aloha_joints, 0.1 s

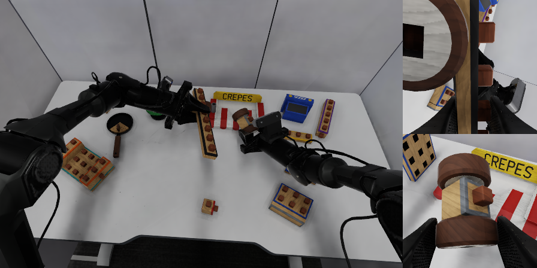R joints 17 108 -48 -25 -28 17, 440 -122 111, 75 45 -48, 50 -87 -3, 51. L joints -14 117 -89 -72 63 5, 421 19 200, 9 -89 -44, 26 -40 88, 27. Camera 20 -8 695, 56 4 -83, 7 -100 0
[-0.239, 2.050, -1.562, -1.251, 1.100, 0.079, 0.27, 0.295, 1.884, -0.835, -0.436, -0.493, 0.294, 0.52]

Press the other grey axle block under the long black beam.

[-0.239, 2.050, -1.562, -1.251, 1.100, 0.079, 0.00, 0.326, 1.906, -0.770, -0.556, -0.655, 0.192, 0.11]
